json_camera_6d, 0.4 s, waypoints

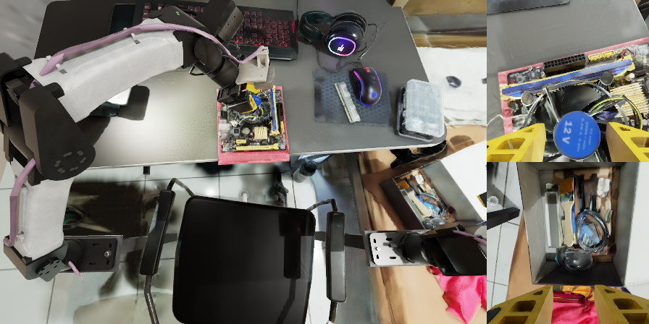R 683 95 602, -5 19 98, 93 -35 11, 30. L 26 -162 544, 64 30 71, -16 95 -26, 43. Camera 552, 0 -28 -96
{"right": {"position": [0.683, 0.095, 0.602], "rotation": [-0.368, -0.916, 0.160, 0.929, -0.353, 0.114], "gripper": 0.030}, "left": {"position": [0.026, -0.162, 0.544], "rotation": [0.754, -0.051, -0.655, -0.162, 0.952, -0.261], "gripper": 0.043}}

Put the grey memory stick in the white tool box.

{"right": {"position": [0.666, 0.036, 0.461], "rotation": [-0.331, -0.928, 0.169, 0.943, -0.330, 0.039], "gripper": 0.037}, "left": {"position": [-0.003, -0.157, 0.462], "rotation": [0.750, -0.050, -0.660, -0.162, 0.953, -0.257], "gripper": 0.043}}
